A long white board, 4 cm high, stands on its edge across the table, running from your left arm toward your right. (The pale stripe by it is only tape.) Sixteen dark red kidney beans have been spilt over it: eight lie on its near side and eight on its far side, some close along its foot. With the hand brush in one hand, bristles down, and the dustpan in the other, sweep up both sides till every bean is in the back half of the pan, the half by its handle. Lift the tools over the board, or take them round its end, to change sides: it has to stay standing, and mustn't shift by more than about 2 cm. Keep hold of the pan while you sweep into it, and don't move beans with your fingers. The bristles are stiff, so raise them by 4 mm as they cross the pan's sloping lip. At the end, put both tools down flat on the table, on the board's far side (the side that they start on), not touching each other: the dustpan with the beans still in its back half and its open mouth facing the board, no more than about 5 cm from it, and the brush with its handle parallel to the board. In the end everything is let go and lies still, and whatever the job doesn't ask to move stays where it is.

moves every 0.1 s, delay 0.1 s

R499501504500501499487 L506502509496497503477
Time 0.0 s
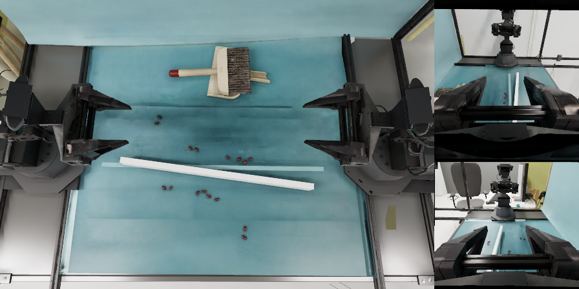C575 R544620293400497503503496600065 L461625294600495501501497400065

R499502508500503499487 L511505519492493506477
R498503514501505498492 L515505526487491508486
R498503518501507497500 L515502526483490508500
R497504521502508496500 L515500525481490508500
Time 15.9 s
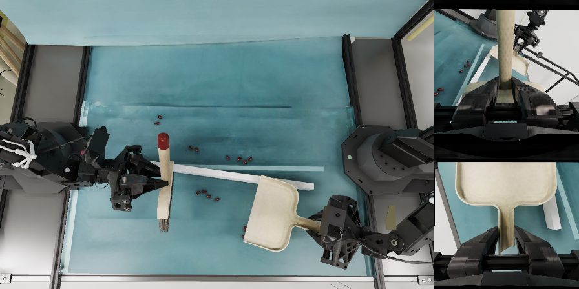C575 R561678245451586514530501595025 L476658271600507497501453412018

R508519474 L510506483515502495490
R506522480502500500490 L510508484516501494490
R506526485 L510509483519500493490
R503520490 L509507486514500495490
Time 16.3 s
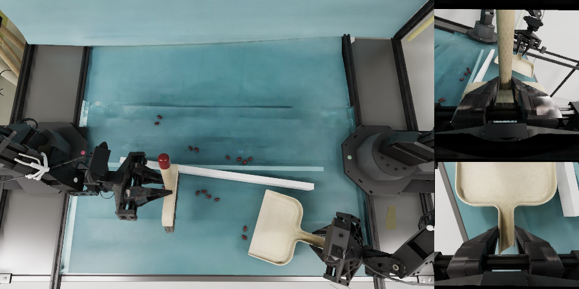C575 R565685237452586516532500595025 L479660267600502496497472404018

R501519494 L508510484514500495490
R499519497 L509513484516499495490
R500516499 L508511486514500495490
R500514500 L507512488509501498490
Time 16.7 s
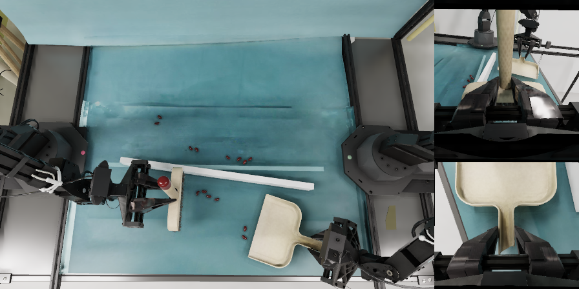C575 R565691234452586515533501595025 L480663263600498497497490401018

R501513502 L507513491505500500490
R501513503 L506513490504501500490
R503512505 L504511492503501500490
R504511506503499500490 L503511494503501501490
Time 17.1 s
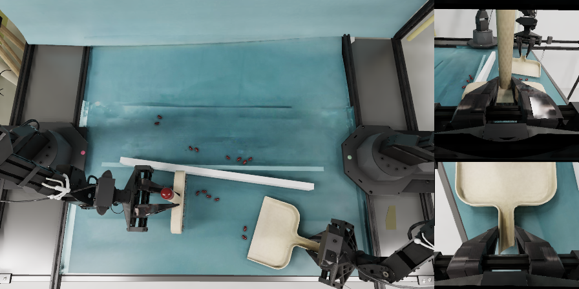C575 R565693233452586515532502595025 L482667261600498496496496400018

R505510507503499500490 L503510496
R506511508503499499490 L503510496502501501490
R507511509503500498490 L503511496502501501490
R506511509503501498490 L503509496
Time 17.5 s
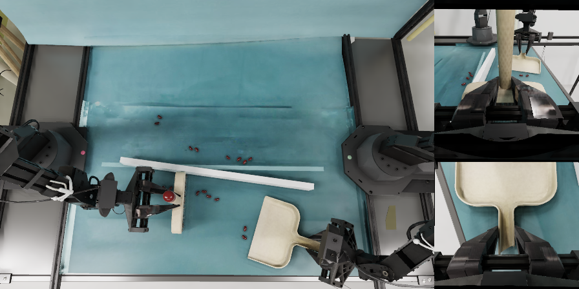C575 R566695234451586515532502595025 L482670260600500496496498400018

R505509508503501498490 L503506496
R505508508503500498490 L503504497
R504507507503500499490 L503502497
R503507507503500499490 L503502497
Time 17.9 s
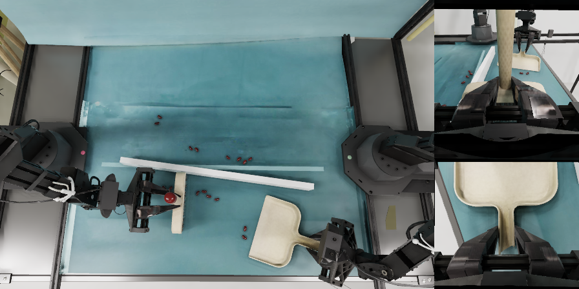C575 R566696234453587515533501595025 L482671260600501496496499400018

R503507507503500499490 L503502497
R503507507 L502501498
R503505506 L501501499
R503505505
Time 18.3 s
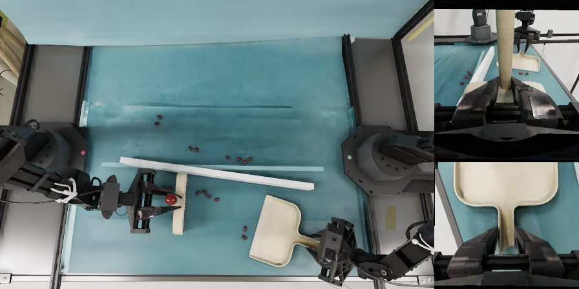C575 R566696234453587516533501595025 L482671259600500495495499400018

R503505505
R502505506
R502505506
R503505506 L506502501
R503505505 L512503501
R503505506 L518503500501501500490
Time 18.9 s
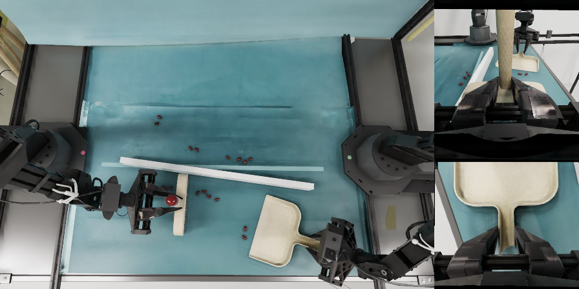C575 R566696234453587516533501595025 L483671259600500495495499400018

R503505506 L522503500501503500490
R503505506 L529501498501507499490
R503505506 L535501497501509499490
R503505506 L539500496501511499490
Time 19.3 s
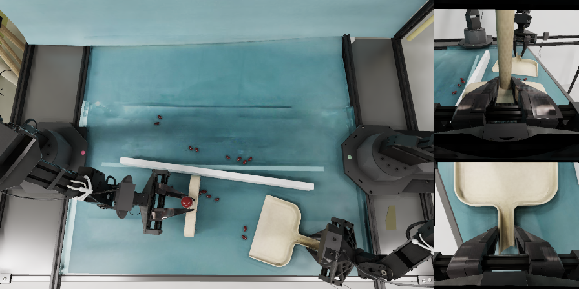C575 R566696234453587516533501595025 L492672258599498489489500401019

R503505506 L540499494501512499490
R503505506 L539499492500512498490
R503505506 L537499491500511496490
R503505506 L536498490499509495490
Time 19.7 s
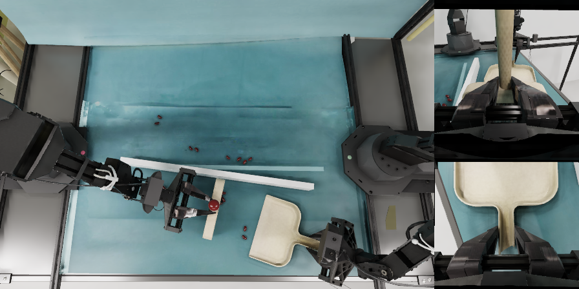C575 R566696234453587516533501595025 L505672256597496476476500403018

R503505506 L536498489499507495490
R503505506 L534499488499504496490
R503505506 L533499486499502496490
R503505506 L530499488
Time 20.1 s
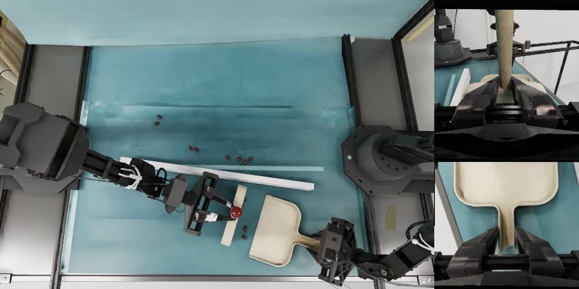C575 R566696234453587516533501595025 L518671251594489469468500405019

R503505506 L527499490
R503505506 L522498491
R503505506 L519498491500500499490
R503505506 L517497492
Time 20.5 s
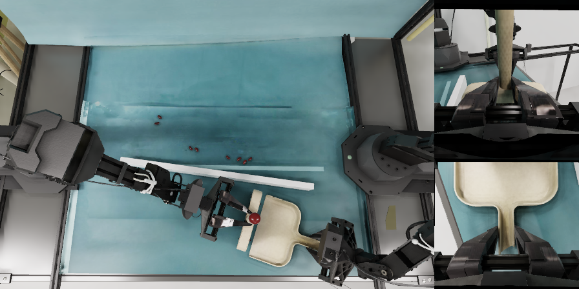C575 R566696234453587516533501595025 L527671249594487469468500405019

R503505506 L516494492
R502505506 L517494492
R501504505 L517492491
R501504506 L519493491500500501490
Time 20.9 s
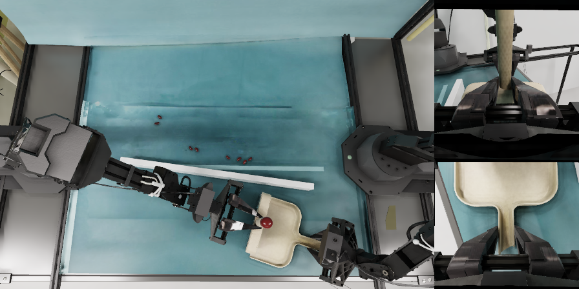C575 R567696234452587516532500595025 L532671247594487469468500405019

R501504505 L520494490
R501504506 L524494489501500503490
R501504505 L526494488501500503490
R501504506 L526494488501500504490
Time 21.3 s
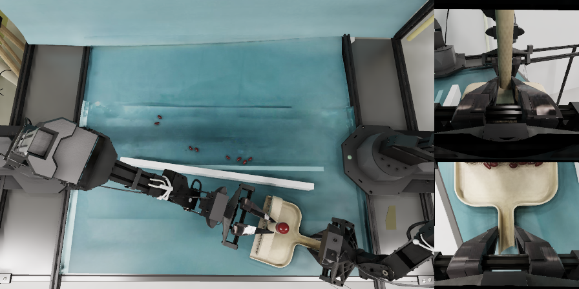C575 R567696234452587516532500595025 L539670244594490469468500405019

R501504505 L526493488501500503490
R501504505 L524492488
R501504506 L522491489
R501504505 L514489492
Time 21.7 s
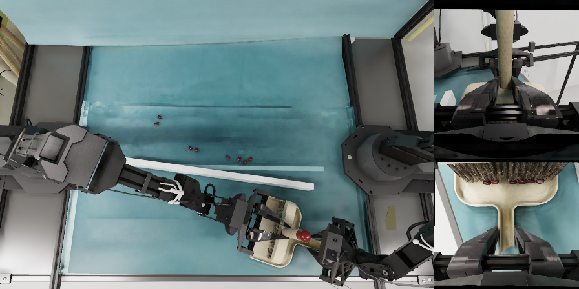C575 R567696234452587516532500595025 L548671241595494469468500405019

R501504505 L507488495
R501504505 L499479497
R501504505 L496470498
R501504505 L483465503
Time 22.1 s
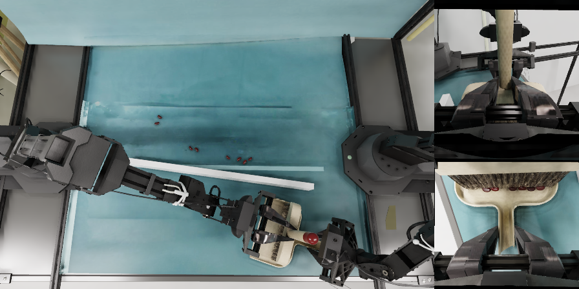C575 R567696234452587516532500595025 L550671241595495469468500405019

R501504505 L473461507499500497490
R501504505 L474462507499500496490
R501504505 L476467508499500496490
R501504505 L477473508499500497490
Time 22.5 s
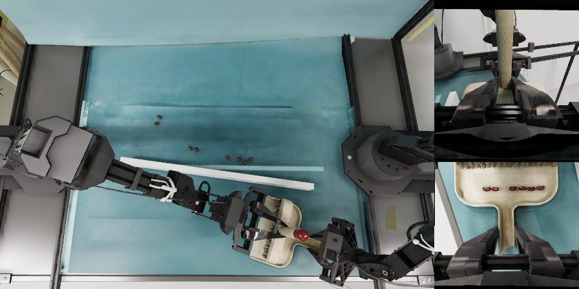C575 R567696234452587516532500595025 L543666243595496468468500405018

R501504505 L480475508499500497490
R501504505 L483476508499499497490
R501504505 L486478506499499497490
R501504505 L488478506499499497490
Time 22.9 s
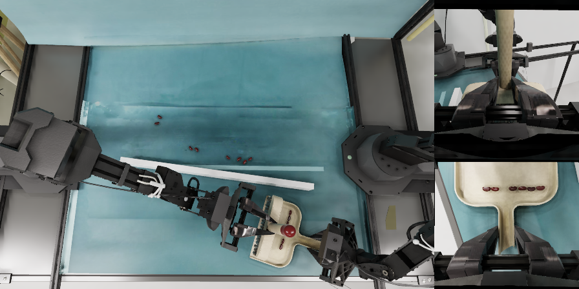C575 R567696234452587516532500595025 L537664245595496468468500405018

R501504506 L490480505499500497490
R501504505 L491480506500500497490
R501504505 L490481505500500497490
R501504506 L491480506499499497490
